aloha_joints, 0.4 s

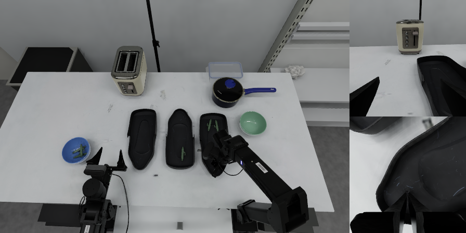R joints 23 83 56 -63 -8 -34, 206 -189 26, -10 15 -98, 83 -53 -17, 3. L joints -1 2 -1 -2 1 0, 244 290 115, 99 -5 -11, -5 -100 1, 88. Camera 22 -22 914, 44 3 -90, 1 -100 -3
[-0.017, 0.027, -0.025, -0.035, 0.009, -0.007, 1.00, 0.409, 1.442, 0.985, -1.105, -0.137, -0.598, 0.04]

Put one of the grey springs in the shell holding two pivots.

[-0.017, 0.027, -0.025, -0.035, 0.009, -0.007, 1.00, 0.406, 1.441, 0.983, -1.097, -0.161, -0.606, 0.00]
